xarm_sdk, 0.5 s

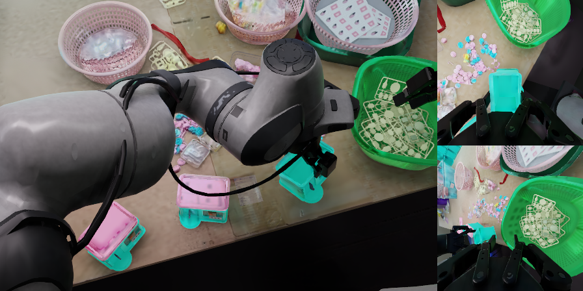R 407 -489 186, 13 54 -83, -5 -83 -55, 49. L 360 -262 129, -8 -21 -97, -86 -49 18, 71. Camera 67 -2 955, 41 -12 -90, -27 -96 0
right.set_servo_cartesian([406.8, -488.6, 185.9, -146.6, -4.7, -6.5])
right.set_gripper_position(470)
left.set_servo_cartesian([359.9, -262.5, 129.0, 169.7, -8.0, -59.0])
left.set_gripper_position(683)

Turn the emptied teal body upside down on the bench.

right.set_servo_cartesian([402.5, -416.3, 219.7, -127.5, -5.0, -12.1])
right.set_gripper_position(847)
left.set_servo_cartesian([371.1, -219.1, 175.1, 147.2, -15.9, -43.1])
left.set_gripper_position(301)
